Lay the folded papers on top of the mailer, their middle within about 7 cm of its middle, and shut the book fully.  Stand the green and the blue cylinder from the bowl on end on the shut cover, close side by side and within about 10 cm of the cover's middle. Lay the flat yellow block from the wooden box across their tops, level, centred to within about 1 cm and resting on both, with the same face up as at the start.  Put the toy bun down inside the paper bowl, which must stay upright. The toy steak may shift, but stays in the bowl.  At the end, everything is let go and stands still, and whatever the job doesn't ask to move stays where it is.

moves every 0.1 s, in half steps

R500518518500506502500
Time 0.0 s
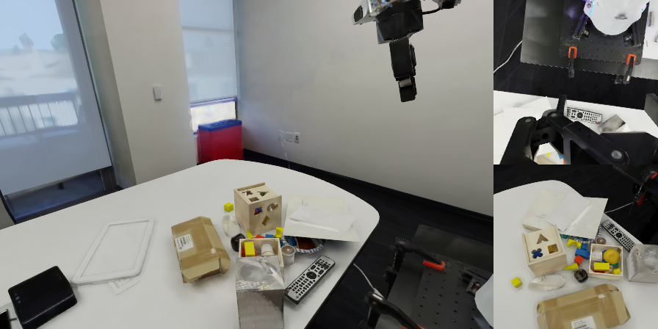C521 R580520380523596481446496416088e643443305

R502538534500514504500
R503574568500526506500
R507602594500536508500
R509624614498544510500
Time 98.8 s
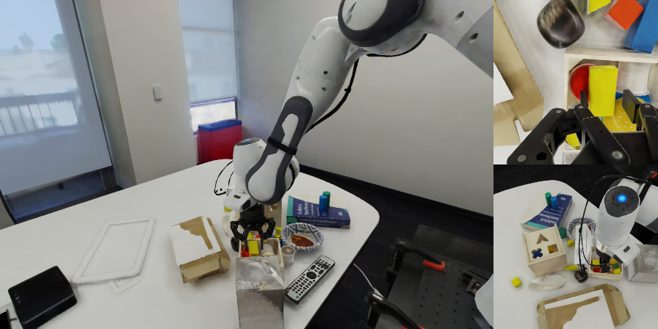C521 R503637422502600498600498507044e564483384

R492512506
R490506506502498506500
R490502506502496506500
R490500506502496504500
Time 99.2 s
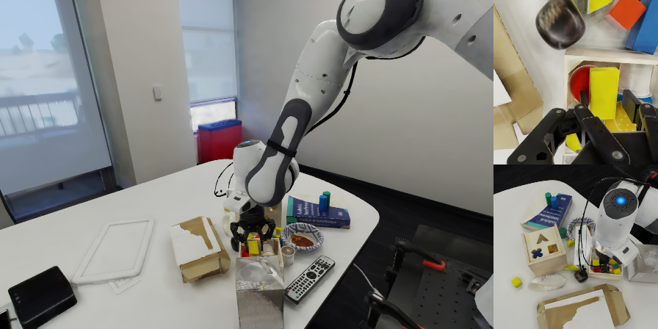C521 R503638422502600498600498506044e564484384

R492502506502496504500
R494502506
R496502504
hold
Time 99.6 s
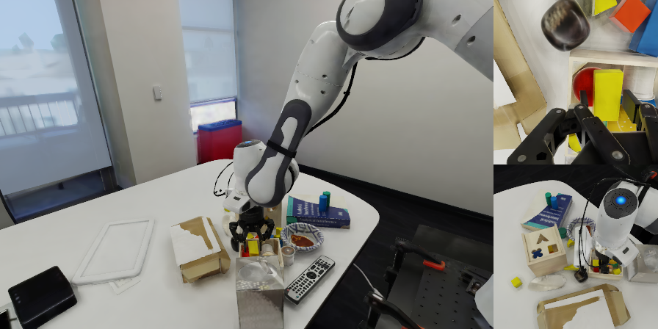C521 R501638422500600499600500508044e564484384

hold
hold
hold
hold
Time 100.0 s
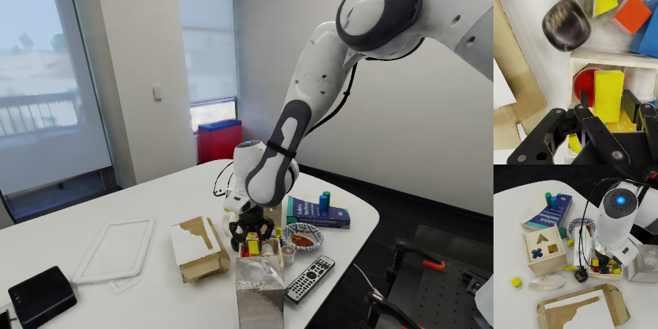C521 R501638423500600499600500508044e564484385

R502500500500500500460
R502500500500500500460
R502500500500500500460
R500500500500500500468
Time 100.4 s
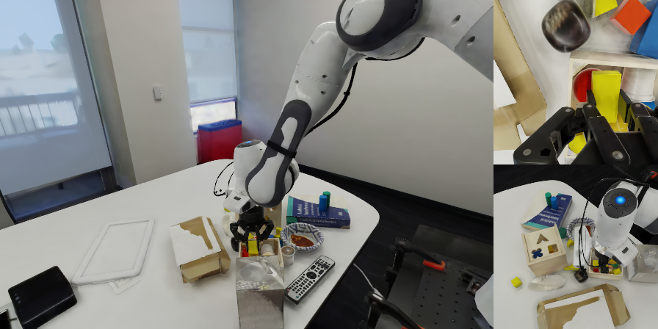C521 R502638423500600499600500508029e564484385

R500500498500500500471
R500500498500500500471
R504494496500500500471
R508486492
R510478490
R512468488
R512454488
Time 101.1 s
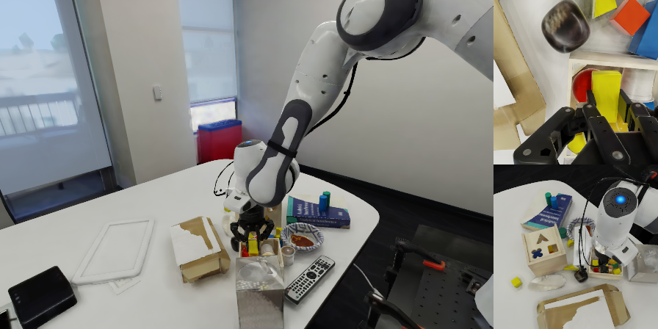C521 R502637423500600500600500508029e564484385

R514440488
R516426492
R520418492
R522424492
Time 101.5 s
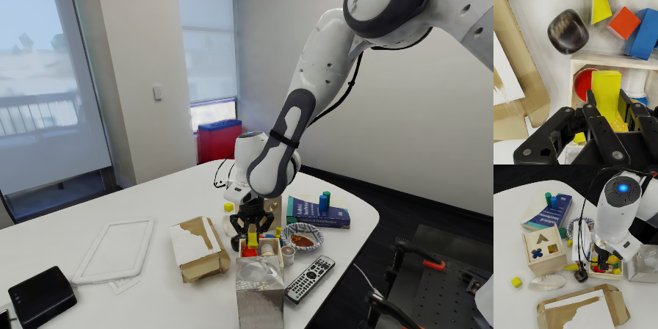C521 R501630425498600501600501508029e567479384

R524432488
R522450484
R520466480
R518476478
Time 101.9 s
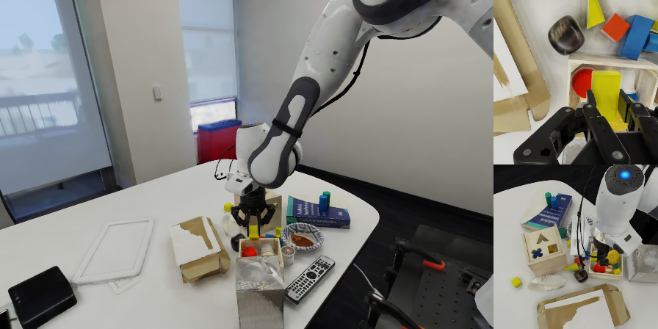C521 R503625425499600501600501508029e569475382

R516482478
R512484484
R508486490
R504492494
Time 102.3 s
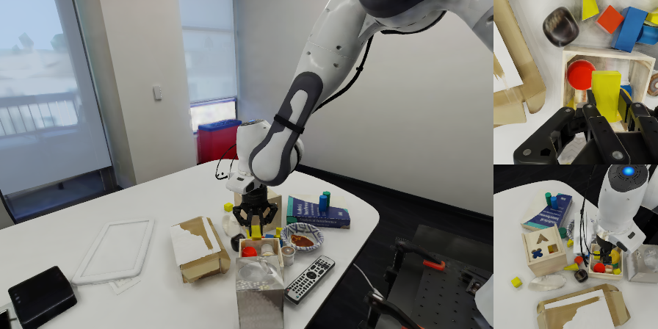C521 R504623423500600500600500509029e570472382

R500496498
hold
R496504500
R496504502
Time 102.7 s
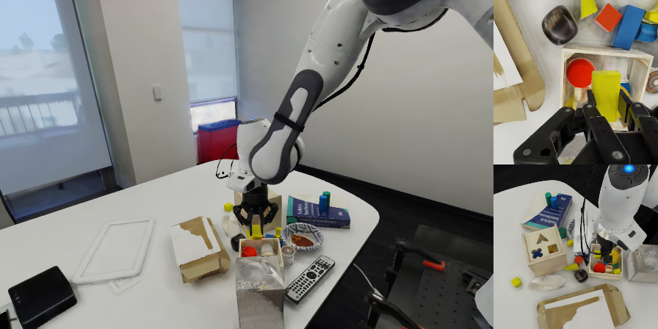C521 R505622423500600499600500508029e570472381

R496504502
R496504502
R496504502
R498504502
R498504502
R498504502
R514494516500506500490
R530486530500512500490
R560468558502520500490
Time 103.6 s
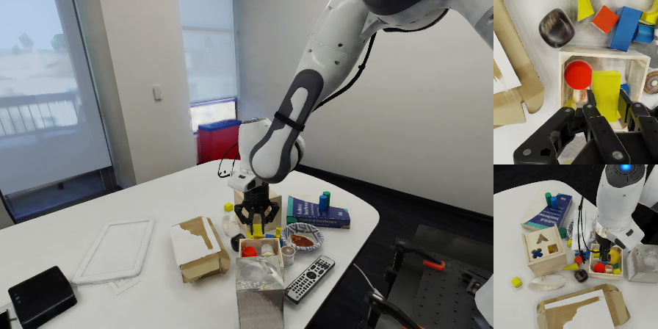C521 R506622425500600499600500505029e572471382

R587450579502528500490
R613434595502534500490
R627424599502536498490
R635424599502536498490
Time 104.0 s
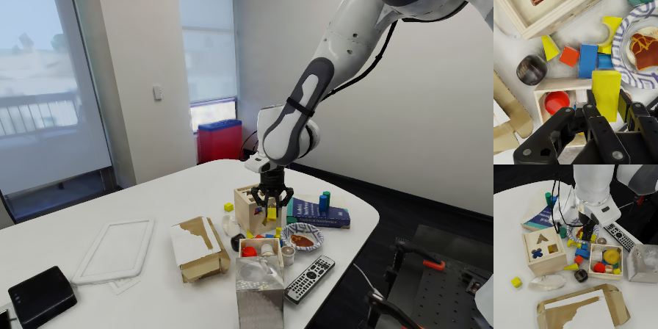C521 R521615440499600499599501488029e580467384

R635430597502536498490
R635444595500536498490
R635458597500536498490
R633476599500534498490
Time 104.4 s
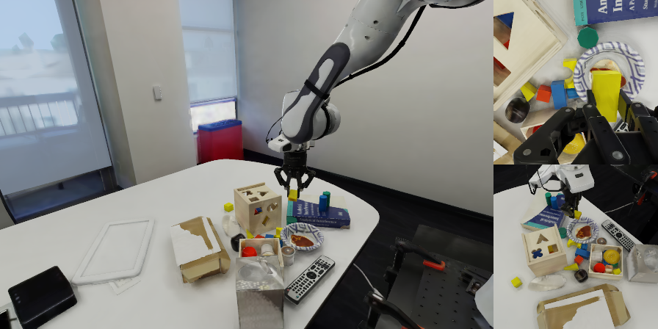C521 R541608456499600499595501469029e590463386

R629488605500532498490
R625504609500530498490
R619518613500528498490
R607530607500526498490e540552552
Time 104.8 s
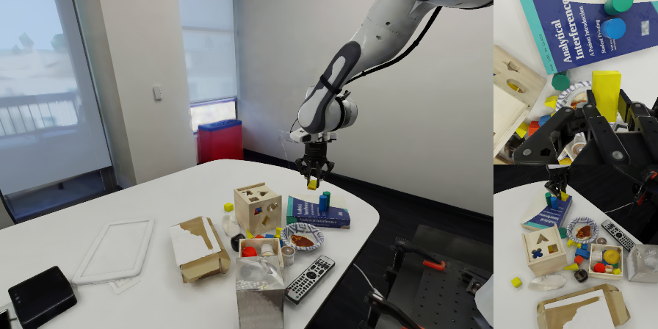C521 R561606471499600499589500454029e597465389

R597536603500524500490e536558554
R579544589500520500490
R565550578500516500490
R538560556500510498490
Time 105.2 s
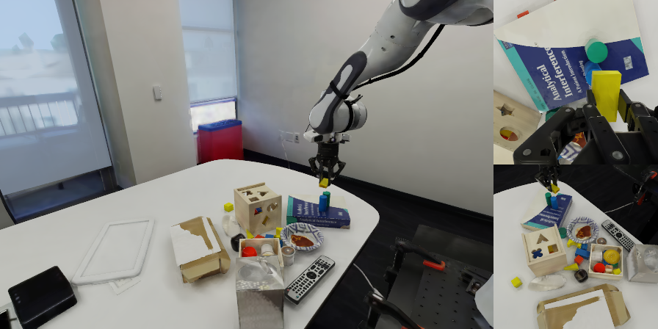C521 R574612482499600499584500445029e602472396

R520570540500506498490
R506566526
R502560520
R502540520
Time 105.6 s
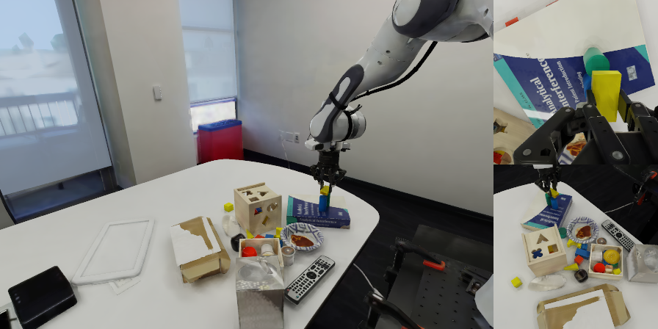C521 R576620483499600497583499444029e602478400

R502522522
R502514522506500498490
R502514522506500498490
R504518516506500498490
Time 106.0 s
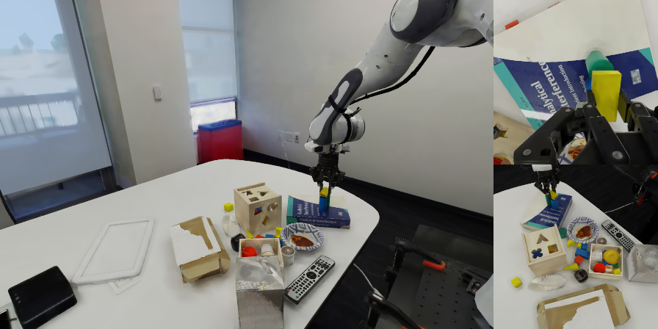C521 R576622484499600497583500444029e602480401

R504522514
R504520512
R502514510
R502510510
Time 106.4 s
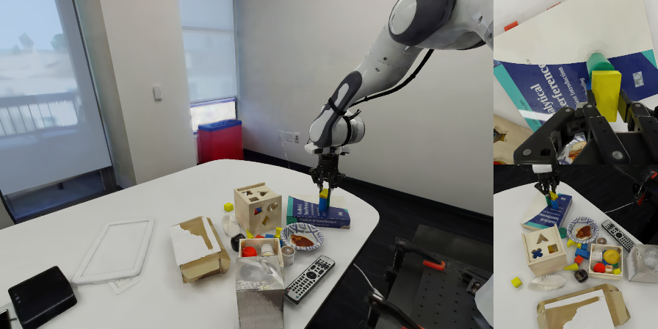C521 R576624485498600498583500444029e602481401

R502508510
R504508510
R504508510
R502508508
R502508504
R500508502
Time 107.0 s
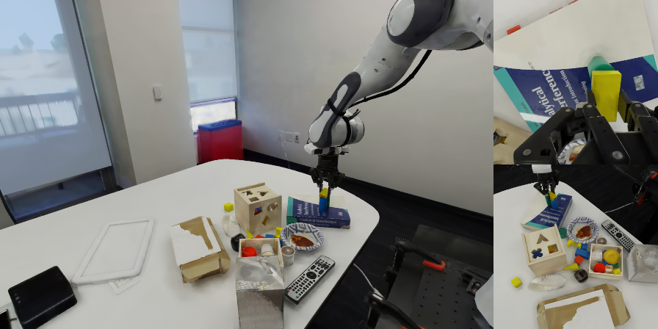C521 R576624486499600499583500444029e601482401

R502508500
R502508500
R502508500
R502508500
R502508500
R502508500
R502508500
R502508500
R502506500500502500537
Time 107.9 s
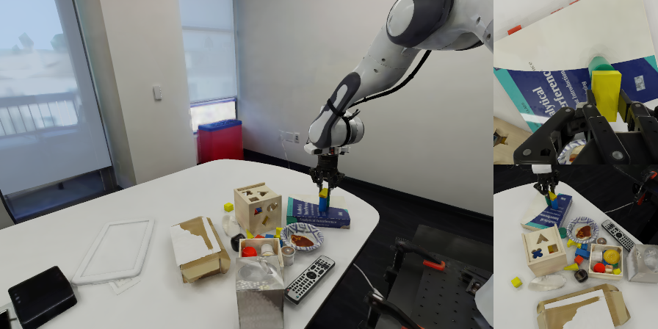C521 R576624486499600500583500444029e601482401

R500506500500502500537
R500506500500502500537
R500500500500502500529
R500472498500502500521
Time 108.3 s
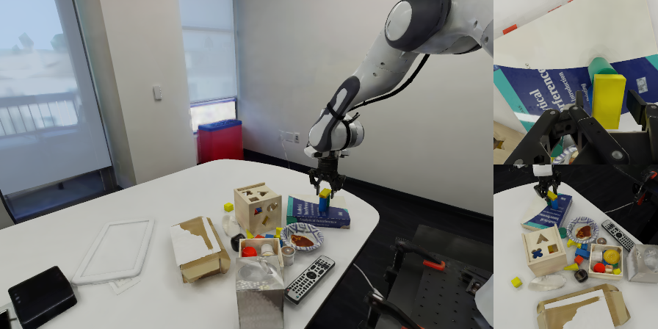C521 R576627486499600500583500444058e601483402

R502450494500500500512
R500426488500502498500
R500408480
R482410450496518498509
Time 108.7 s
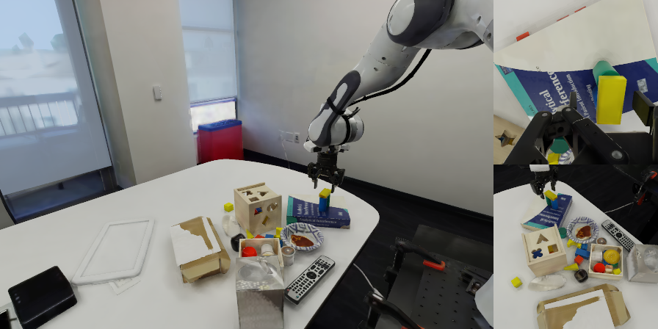C521 R575621488499600502582502443067e600480400

R465416422494534498509
R433432384492560500507
R411444357492578500500
R397452339494592500500
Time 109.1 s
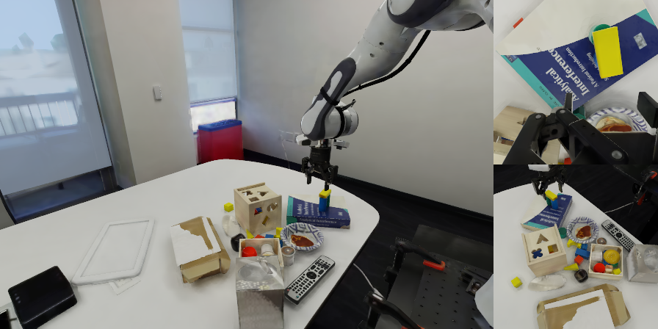C521 R564614477499600500562501421075e595472394

R391454333498600500500
R395460333498604500500
R399464335498604500500
R403474337498602500500
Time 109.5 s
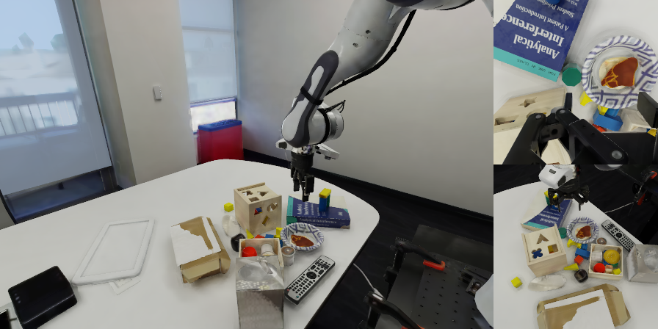C521 R544612456500600500515500401075e582465383

R405486341498600500500
R407504345500596500500
R411518349500594500500
R415534357500586500500
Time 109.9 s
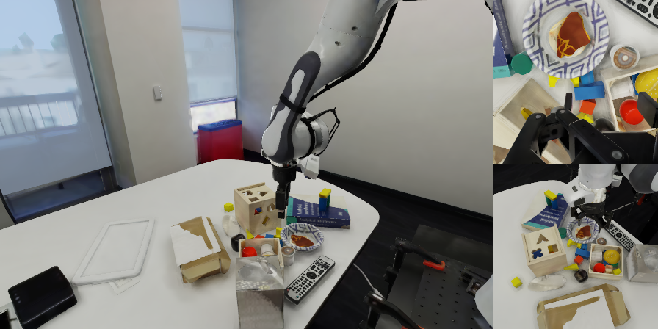C521 R526615434500600501467500406075e570463372

R419548367498580500500
R431558387498570500500
R441566402498562500500
R466572436500546498500
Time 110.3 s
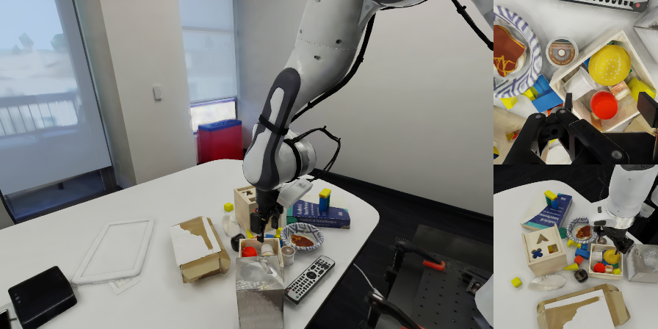C521 R513623416499600500437500422075e559468365

R480576462500530498500
R494566486500518500500e474548516
R502556498498510500500e484542524
R502534500498506500500
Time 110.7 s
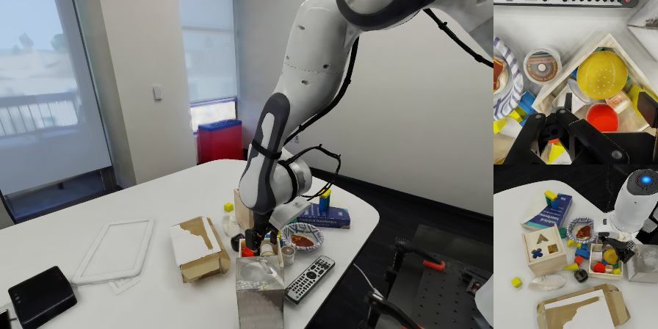C521 R512634413501600502430502428075e553475364

R500514498496504502500
R496502494496504502500
R496496490496504502500
R498494488496502502500
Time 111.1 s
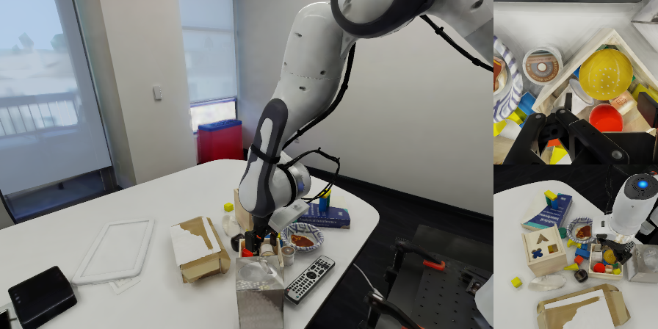C521 R511635414501600502430502429075e552477365

R500494488
R502496486
R502496486
R502496488
R504494492
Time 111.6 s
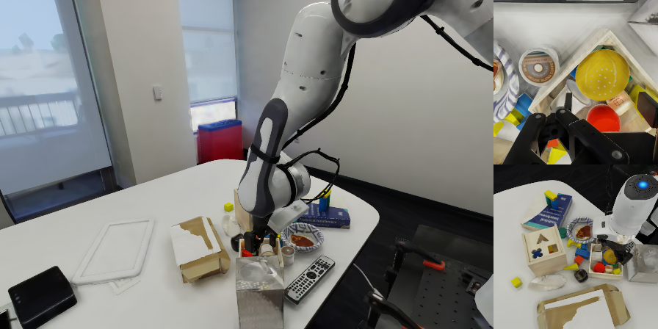C521 R511635413500600501429501429075e553477366

R506494494
R506492494
R504492494
R504492494
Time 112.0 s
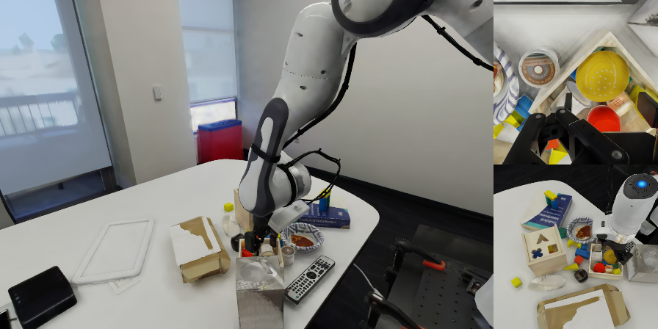C521 R511635413500600501429501430075e553477366

R502492496
R502494496
R502496498
hold
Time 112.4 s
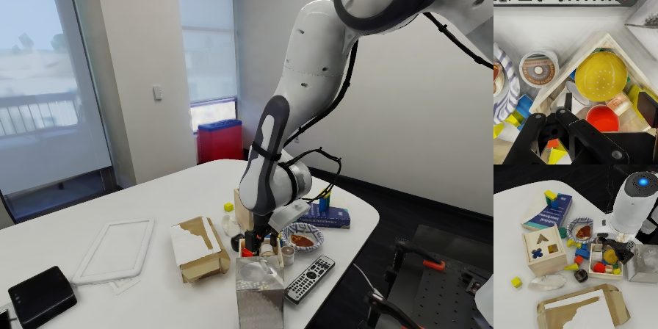C521 R511634413500600501429500430075e554476366

hold
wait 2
R500510500498502500500
R500518500
R498526502500506500500
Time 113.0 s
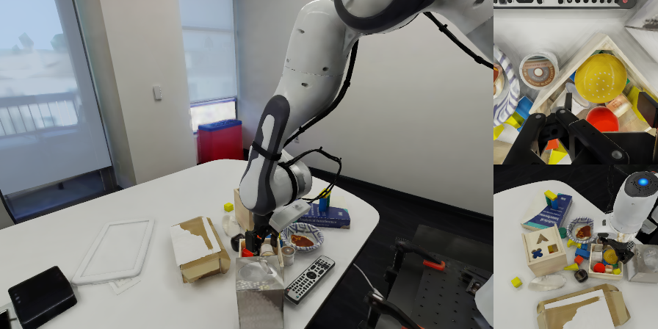C521 R512635412500600500429500430075e554476366

R498532502500508500500
R500536500500508500500
R500536498500506502500
R496538502
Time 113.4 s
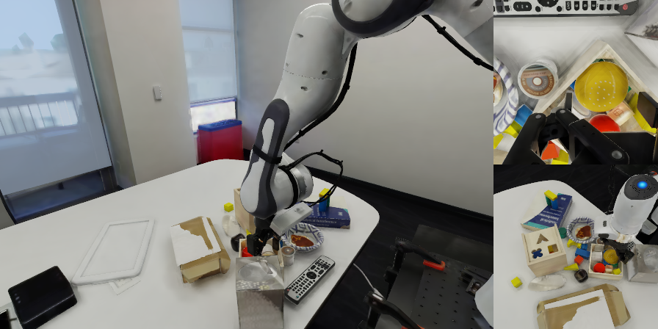C521 R513637411501600499428500431075e553477366

R492540506502504502500
R490542512504504504500
R490548510
R490544508
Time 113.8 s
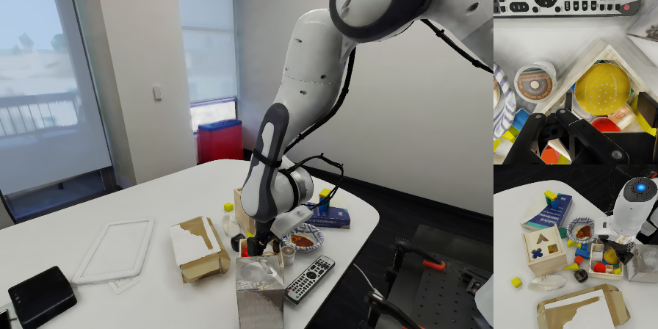C521 R513639411501600499428500431075e553478367

R490538510
R490530510
R490526510
R490522510
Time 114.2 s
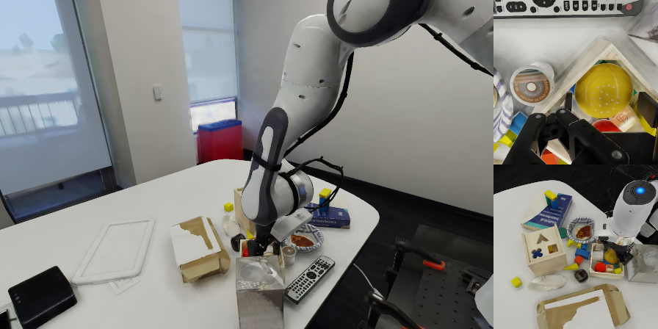C521 R513641410501600499428500431075e552480368

R490522510
R490518512
R492514510
R494506508
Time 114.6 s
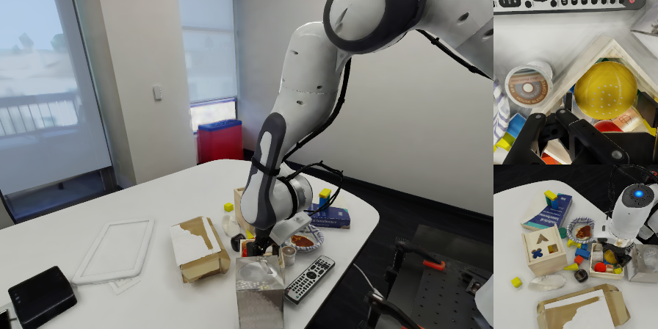C521 R512644411500600500427500432075e551482369

R496502504
R498498502
R500496500
R500496500
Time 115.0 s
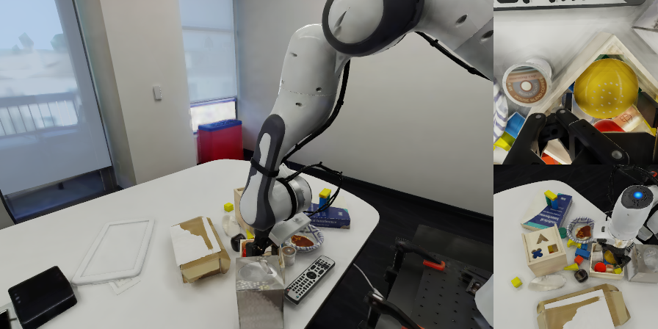C521 R512644412500600500427500432075e551483369

R502496500
R502496500
R502496500
R502496500
R502496500
R502496500
R502496500500500498460
R502496500500500498460
R502496500500500498460
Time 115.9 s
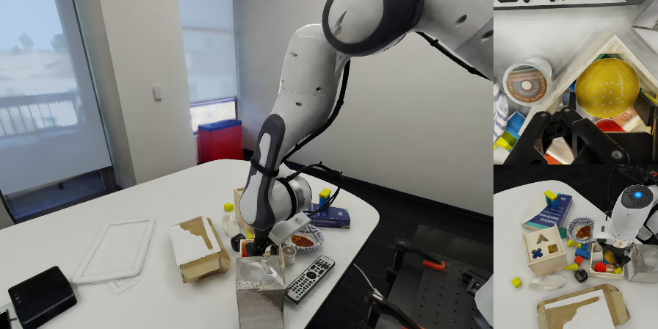C521 R512644412499600500427500432067e551483369

R502498498500500498460
R502498498500500498460
R502498498500500498460
R504490496
R506480496
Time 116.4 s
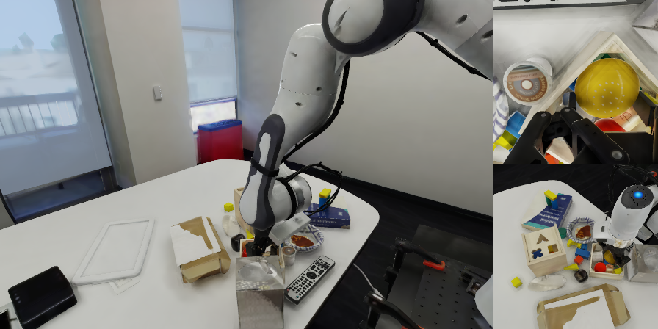C521 R512644412499600501427500432067e551483369

R508470494
R510462492
R514450492
R516440492
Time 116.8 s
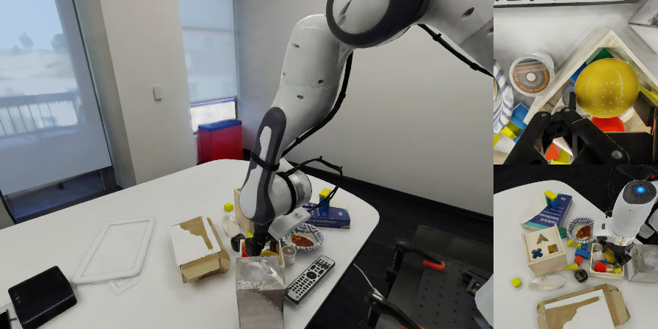C521 R511639413499600501427500432067e552479367

R518430494
R520424496
R520432494
R520442492
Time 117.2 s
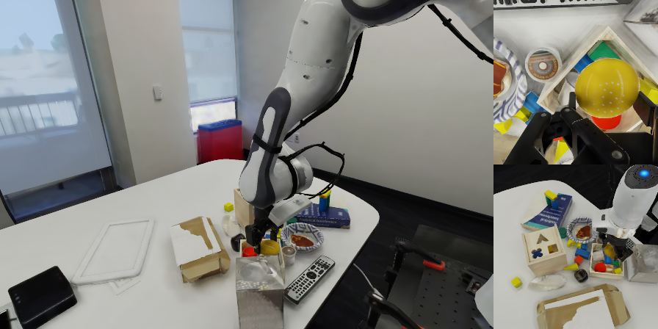C521 R512629414499600501426500432067e555472365

R518464488
R518480488
R516492488
R514498490
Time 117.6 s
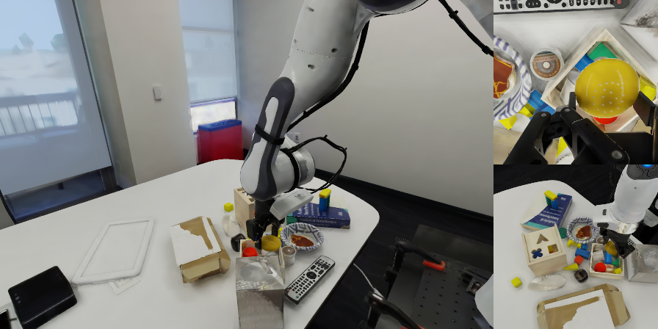C521 R513626414499600501426500433067e557469363

R512500492
R510498492
R508498494
R506498496
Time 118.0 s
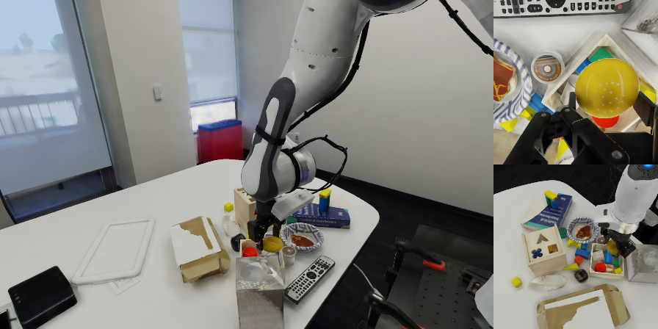C521 R514626413500600500427500432067e557469363

R504498498
hold
hold
hold
